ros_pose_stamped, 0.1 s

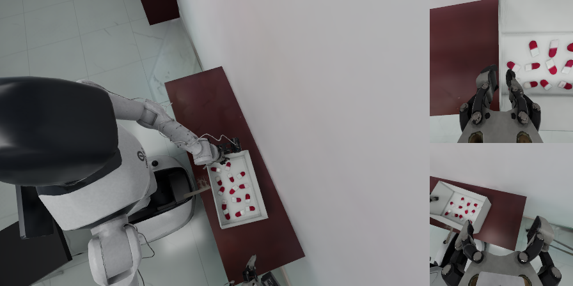R 400 -490 313, 77 23 -60, 26 -96 -4, 120. L 443 -11 99, 50 -5 -86, -10 -99 -1, 17. Camera 305 -214 1112, 10 28 -96, 94 -34 0
right_pose: {position: {x: 0.4004, y: -0.4900, z: 0.3133}, orientation: {x: -0.886, y: -0.110, z: -0.443, w: 0.078}}
right_gripper: {position: 0.1202}
left_pose: {position: {x: 0.4433, y: -0.0107, z: 0.0991}, orientation: {x: 0.964, y: -0.051, z: 0.260, w: 0.010}}
left_gripper: {position: 0.0175}

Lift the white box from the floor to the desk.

right_pose: {position: {x: 0.4003, y: -0.4899, z: 0.3130}, orientation: {x: -0.886, y: -0.110, z: -0.443, w: 0.077}}
left_pose: {position: {x: 0.4432, y: -0.0102, z: 0.0908}, orientation: {x: 0.964, y: -0.054, z: 0.262, w: 0.010}}
left_gripper: {position: 0.0146}
